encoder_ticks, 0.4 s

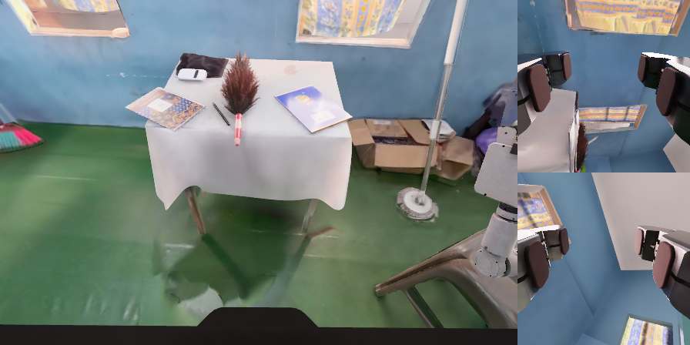R joints 108 -40 -121 -72 59 -79 -81, 506 -579 282, 49 -2 87, -84 -29 46, 101. L joints -140 -12 4 35 -55 76 33, 654 834 108, 95 -25 17, -17 5 98, 102. Torso joints 0. Base. Head 0 50. Camera 62 -1 503, 65 0 -76, 1 -100 0
3271,1596,666,1224,2716,1154,1132,101,457,1910,2089,2447,1428,2909,2424,102,0,0,0,2048,2048,2614

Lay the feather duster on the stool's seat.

3271,1596,666,1224,2716,1154,1132,101,456,1910,2089,2447,1427,2909,2424,102,0,19,7,2049,2048,2613
